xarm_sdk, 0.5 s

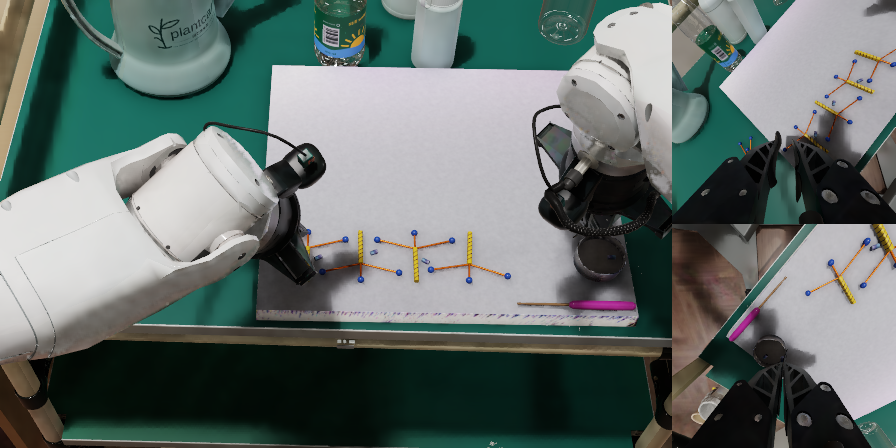R 579 -225 67, 13 -11 -98, 70 72 1, 3. L 568 84 73, 51 -18 -84, -70 -65 -29, 16. Camera 26 14 870, 56 1 -83, 4 -100 1
right.set_servo_cartesian([578.7, -225.3, 66.9, 179.1, 9.9, 135.6])
right.set_gripper_position(32)
left.set_servo_cartesian([568.1, 83.7, 72.9, -160.9, -27.4, -56.4])
left.set_gripper_position(158)

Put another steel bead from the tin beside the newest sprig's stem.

right.set_servo_cartesian([573.9, -157.5, 67.2, 177.7, 9.8, 120.5])
right.set_gripper_position(0)
left.set_servo_cartesian([572.7, 122.8, 57.3, -167.0, -34.6, -43.3])
left.set_gripper_position(171)
